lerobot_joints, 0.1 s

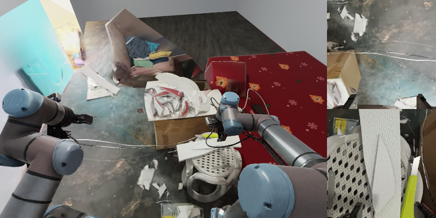R joints 83 -89 118 -120 -90 75, 466 -266 127, 1 -1 -100, 99 14 1, 78. L joints 73 -126 112 -102 -81 -14, 372 407 409, 47 1 -88, 0 100 2, 88. Camera -69 41 974, 66 0 -75, -2 -100 -2
{"right_j1.pos": 82.7, "right_j2.pos": -89.0, "right_j3.pos": 118.1, "right_j4.pos": -119.9, "right_j5.pos": -89.9, "right_j6.pos": 75.3, "right_grip.pos": 89, "left_j1.pos": 72.6, "left_j2.pos": -126.2, "left_j3.pos": 111.6, "left_j4.pos": -101.5, "left_j5.pos": -81.0, "left_j6.pos": -14.2, "left_grip.pos": 100}

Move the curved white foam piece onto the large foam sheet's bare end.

{"right_j1.pos": 82.9, "right_j2.pos": -86.2, "right_j3.pos": 119.5, "right_j4.pos": -123.2, "right_j5.pos": -89.4, "right_j6.pos": 78.0, "right_grip.pos": 88, "left_j1.pos": 72.6, "left_j2.pos": -126.2, "left_j3.pos": 111.6, "left_j4.pos": -101.5, "left_j5.pos": -81.0, "left_j6.pos": -14.2, "left_grip.pos": 100}
